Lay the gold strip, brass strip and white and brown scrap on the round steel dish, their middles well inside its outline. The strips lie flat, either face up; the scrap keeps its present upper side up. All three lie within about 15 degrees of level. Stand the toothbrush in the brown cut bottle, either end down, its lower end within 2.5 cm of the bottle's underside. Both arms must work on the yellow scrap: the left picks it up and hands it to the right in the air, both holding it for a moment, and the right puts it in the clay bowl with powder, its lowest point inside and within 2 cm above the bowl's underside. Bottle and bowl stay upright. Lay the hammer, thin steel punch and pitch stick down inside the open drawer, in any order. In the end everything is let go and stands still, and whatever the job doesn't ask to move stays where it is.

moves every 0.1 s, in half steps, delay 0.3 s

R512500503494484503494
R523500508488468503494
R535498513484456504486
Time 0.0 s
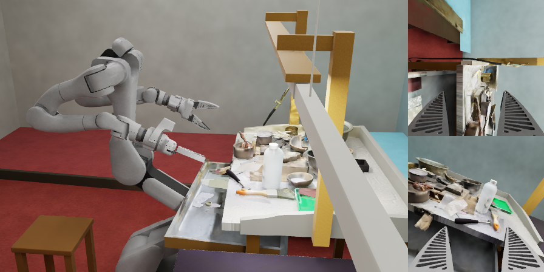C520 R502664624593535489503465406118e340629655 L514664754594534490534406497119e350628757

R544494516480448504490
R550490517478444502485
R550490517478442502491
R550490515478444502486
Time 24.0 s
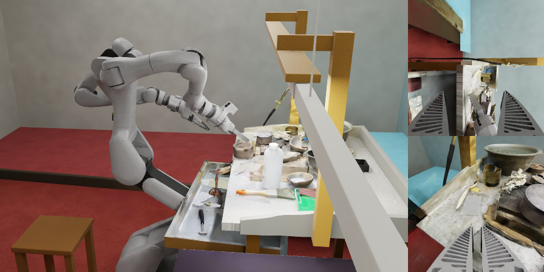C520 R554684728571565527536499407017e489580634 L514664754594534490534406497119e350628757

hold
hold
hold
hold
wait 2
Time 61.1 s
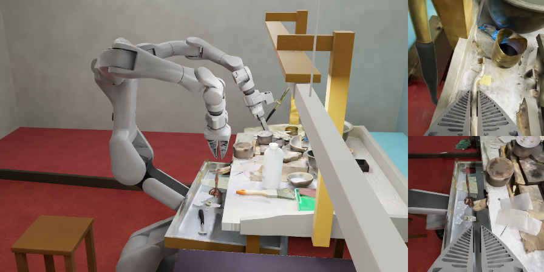C520 R517669642508591541598499482013e436569574 L583684751542591504511499401012e488570794

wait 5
L500496502
L500490502
L500476500
L500466498e495466492
L500474496e497470492
L509474489
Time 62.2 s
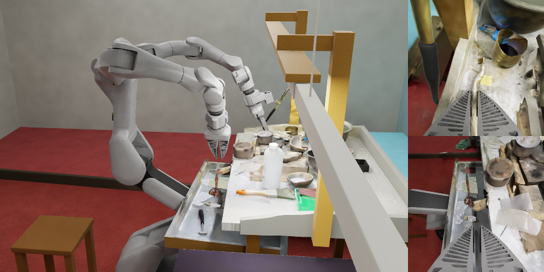C520 R517669642508591541598499482013e436569574 L583684752542591504512499401012e488570794

L505488489
L501496492
L501496494
L501496494
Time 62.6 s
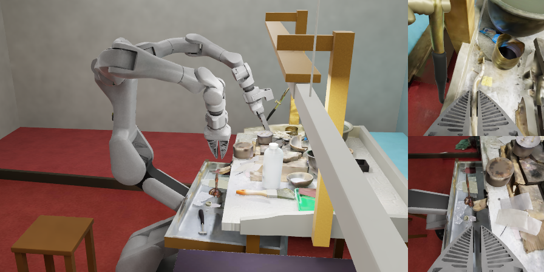C520 R517669642508591541598499482013e436569574 L583680752542591505511500401012e488566794

L502496496
L502496496
hold
hold
hold
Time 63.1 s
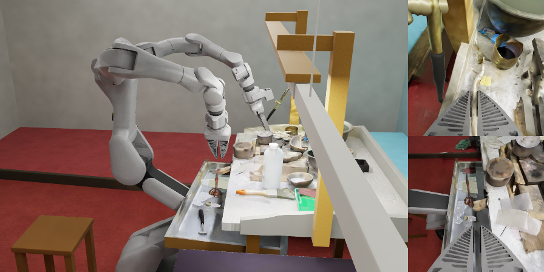C520 R517669642508591541598499482013e436569574 L583680751542591504511499401012e488566794

hold
L502470500
L502440500
L510432499499502494490
L516440496501504490490
L525450491499508474490e472474523
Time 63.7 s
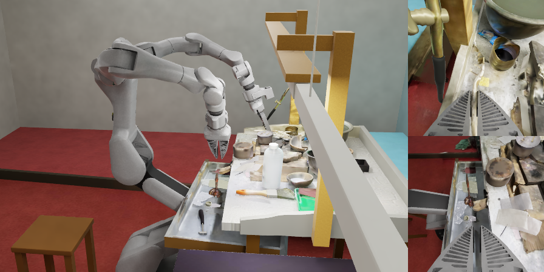C520 R517669642508591541598499482013e436569574 L583676751542591504512499401012e487564794

L537452486500510458490e462488542
L544444478497512450490
L544454476495512452490
L540466478495512454490
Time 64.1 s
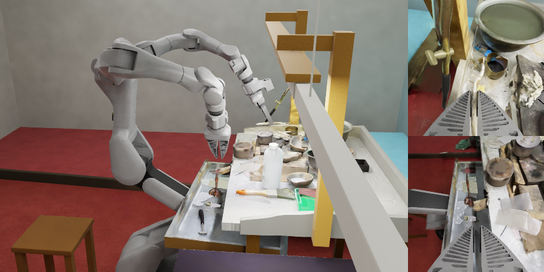C520 R517669642508591541598499482013e436569574 L587666749553585502507497400012e483561797

L538472478497512454490
L536474476497512454490
L536476476495512454490
L536484476495512454490
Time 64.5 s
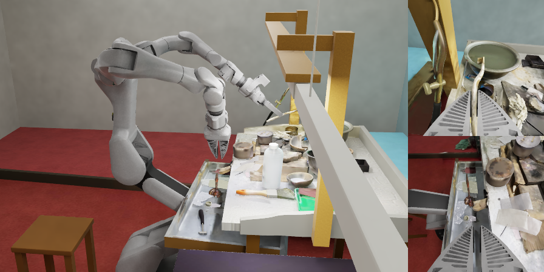C520 R517669642508591541598499482013e436569574 L598654744580560494497495400012e478565805

L538494478497512454490
L538508474498512456490
L537520472498512458490
L531530473498512464490e537602448
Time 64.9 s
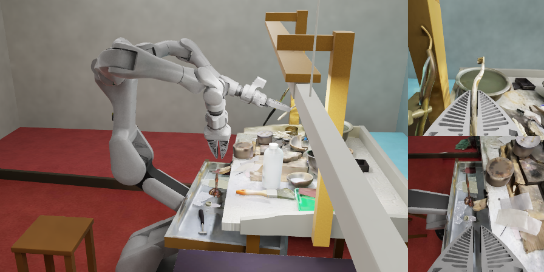C520 R517669642508591541598499482013e436569574 L607646739595528485486495401012e481577805

L525532473501510468490e529602445
L509538487503506486490
L495530490
L498506496
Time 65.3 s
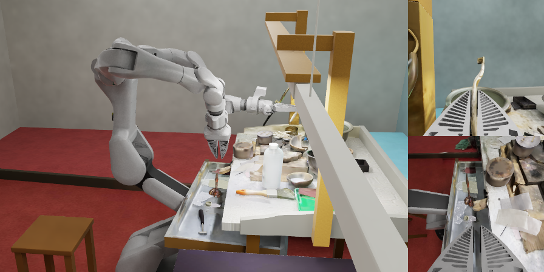C520 R517669642508591541598499482013e436569574 L616645735597498478478499403012e488592797

L498504498
L498504500
L498504500
L498504498
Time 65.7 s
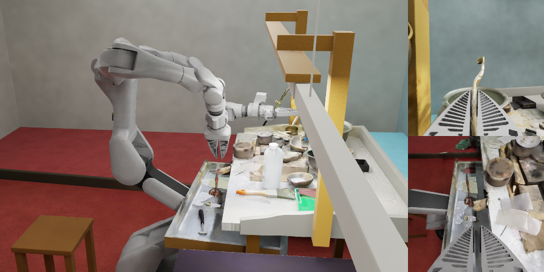C520 R517669642508591541598499482013e436569574 L617649733597495476476500403012e490599793

hold
hold
hold
hold
L494524503
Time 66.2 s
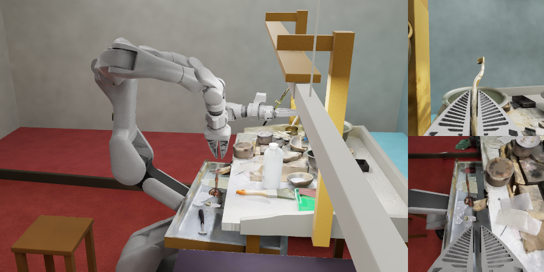C520 R517669642508591541598499482013e436569574 L616649733597495476476500403012e490600793

L490546503
L486560499
L484564498
L488550497
L490536497
L494526497
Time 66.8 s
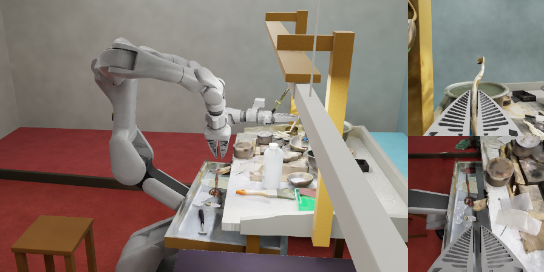C520 R517669642508591541598499482013e436569574 L615658734597495476476501403012e490605791

L494524497
L496514496498500500515e494520499
L498506498498500500515e494512503
L496510502500500500513
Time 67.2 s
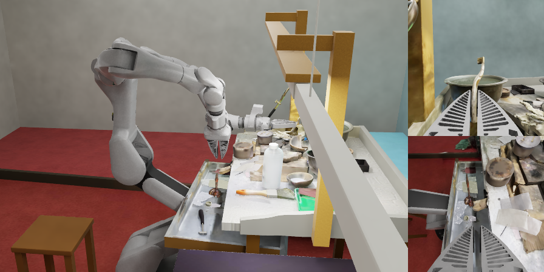C520 R517669642508591541598499482013e436569574 L613665734597495476476501403012e490610788

L498508500
hold
hold
hold
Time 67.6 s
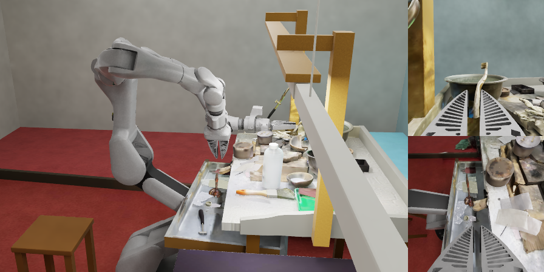C520 R517669642508591541598499482013e436569574 L613666734597494476476500403025e489612788

hold
hold
hold
hold
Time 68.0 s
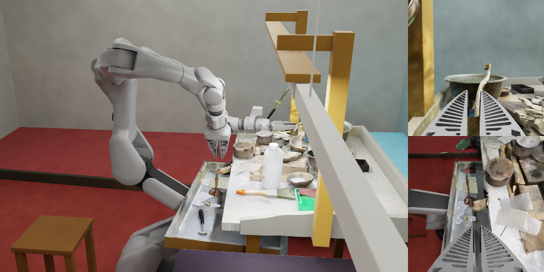C520 R517669642508591541598499482013e436569574 L613666734597494476476500403025e489613788

hold
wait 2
L490490503
L480480506
L469476513
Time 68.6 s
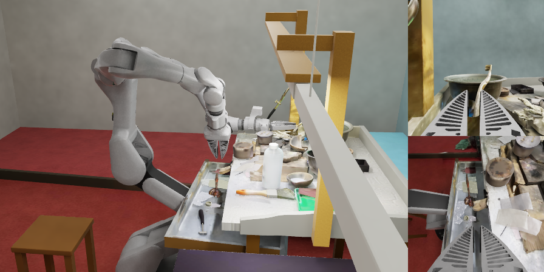C520 R517669642508591541598499482013e436569574 L613666734597494476476500403025e489612788

L461478516
L446486519
L434490523
L440500526500498504500
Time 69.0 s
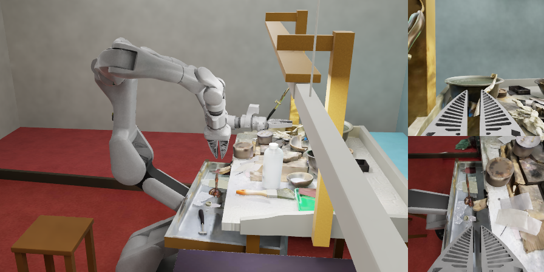C520 R517669642508591541598499482013e436569574 L607663734597494475475500403025e487610792

L450506527e462498546
L468516523504496520513e457470556
L475542527510494539513
L488530525511494545508
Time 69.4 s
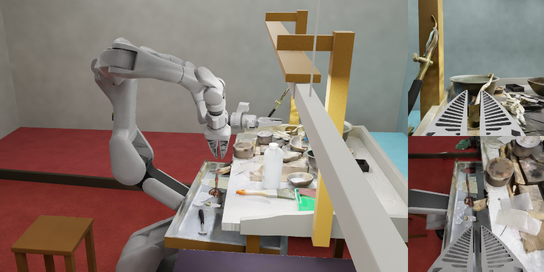C520 R517669642508591541598499482013e436569574 L595661737597494475475500403025e483606800

L496524524511494545500
L498526522511494545500
L498528520511494545500
L499520514508496539500
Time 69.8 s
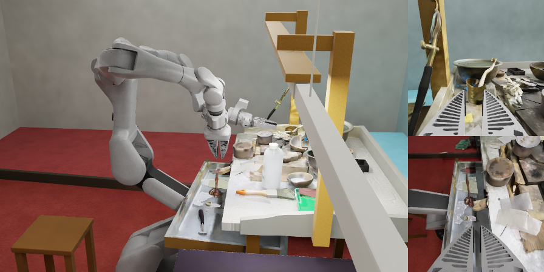C520 R517669642508591541598499482013e436569574 L590670742595522479479499402037e475596810

L497516510508498535500
L499506506504500520500
L504494500
hold
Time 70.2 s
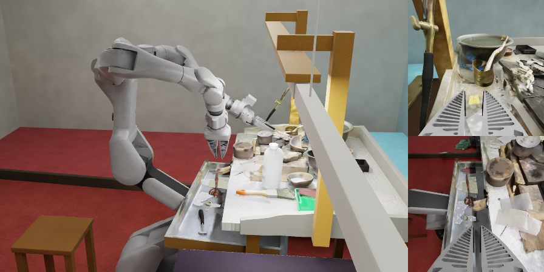C520 R517669642508591541598499482013e436569574 L589678746584551485483499401037e473585813

hold
hold
hold
hold
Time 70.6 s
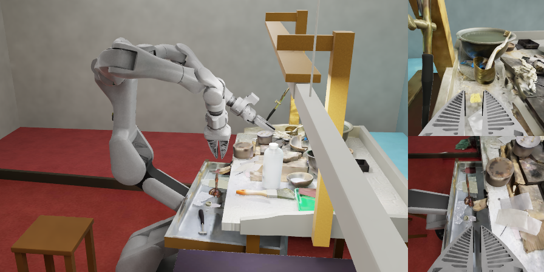C520 R517669642508591541598499482013e436569574 L589677746582556485483500402037e473582812

hold
hold
hold
L508514499
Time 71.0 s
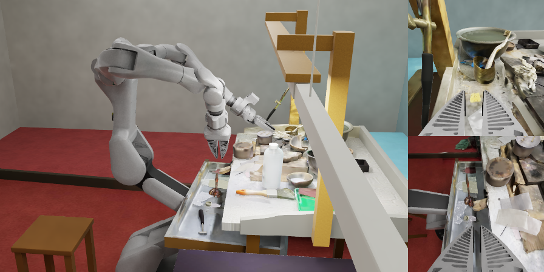C520 R517669642508591541598499482013e436569574 L589678746582556485483500402037e474582812

L518528498
L518532496
L516528494
L510518497
L504512498
L502508500
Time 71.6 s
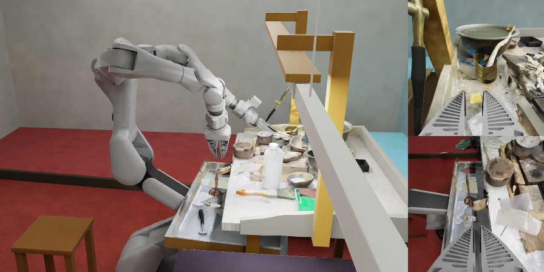C520 R517669642508591541598499482013e436569574 L592682746581556486483500402037e476583810

L500508500
L500506500
L498504500
L498504500
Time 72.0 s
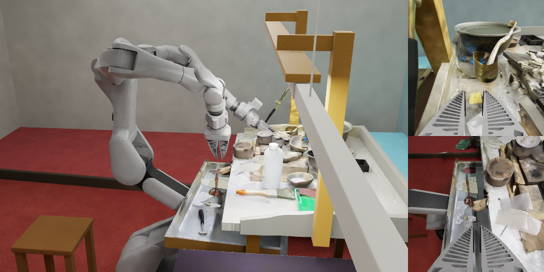C520 R517669642508591541598499482013e436569574 L593684746581556485483500402037e478584809

L498504500
L498504500
L498504500
L498504500
L498504500
L498504500500498500479
L498504500500498500479
L496504498500500500490
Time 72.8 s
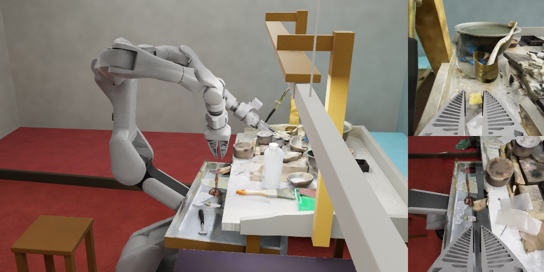C520 R517669642508591541598499482013e436569574 L593684746582556485483499402037e478585809

L498500504
L498498504
L498498504
L500486502500500500507
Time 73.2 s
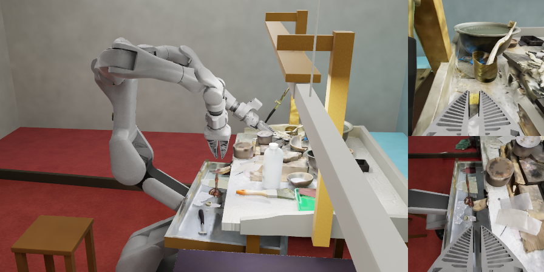C520 R517669642508591541598499482013e436569574 L593684745582556485483499401020e478585809

L500476502
L500450502
L500426502
L504446502
L504476504
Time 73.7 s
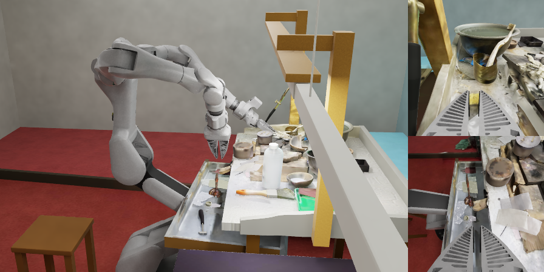C520 R517669642508591541598499482013e436569574 L593681745581556485483499402020e477583809

L500496502
hold
hold
hold
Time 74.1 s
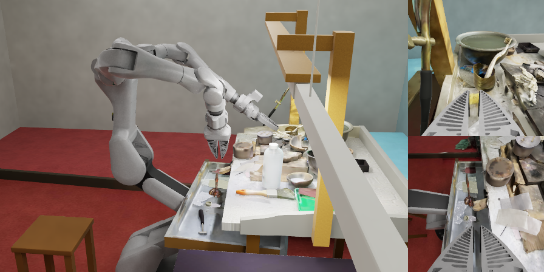C520 R517669642508591541598499482013e436569574 L593673745582556485483499401020e474580811

R519492526512502497500 L496490498496500500500
R537486551521504494500 L493482495492502503500
R556480579533504491507 L493472491488506503500
R568478596539506488507 L493464491486508503500
R570480602543506490509 L491458491482508504500
R568482602543506490506 L491454489480508504500
R568484600543506490507e539558510 L489452489480508506500
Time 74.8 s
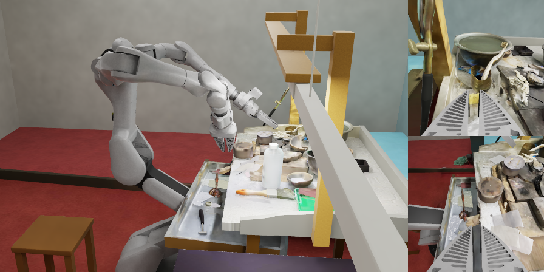C520 R527665654515582555598496479017e438573574 L591670744580557480480493402020e471578814

R566484602541506490505e544566514 L489452489480508506500
R562492600541506492507 L491452491480508504500
R562494600543506492506 L491454493480506504500
R566488602543506490517 L491454493480506506500
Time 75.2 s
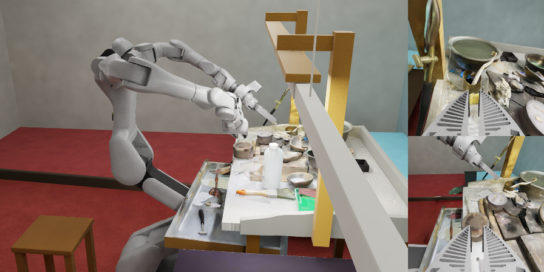C520 R543657674525559576596493473025e446582576 L589661740576556467474478406020e465576818

R567488604543506490515 L491452493480508506500
R565486606543506490508 L491454493480508506500
R565488606543504490500e554620581 L491456493480508504500
R560490603541504490500e546628596 L493460493482506504500
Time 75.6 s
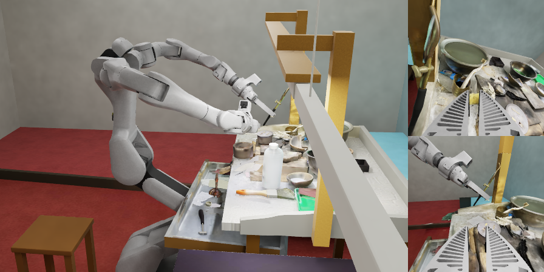C520 R559651694533532589594494467039e457596583 L586652737571554454470464412020e460574820

R554506597540506494500 L493466495484506504500
R541504586532504495500 L496472496488506503500
R533496573525502493500 L498478498492504503500
R516498543514500497500 L500486500
